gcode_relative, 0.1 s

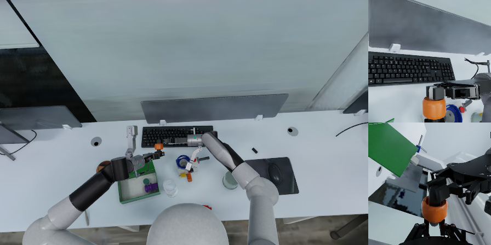R 522 114 261, 0 100 0, -37 0 93, 16. L 467 125 247, 52 -47 -71, -17 -87 45, 18. Camera 55 -5 1252, 50 0 -87, -4 -100 -2

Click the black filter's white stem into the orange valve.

T1 G91 G1 X-0.3 Y-0.1 Z-0.1 A0.0 B0.0 C0.0 S0.0
T2 G91 G1 X3.3 Y0.3 Z1.1 A0.0 B0.0 C0.0 S0.0
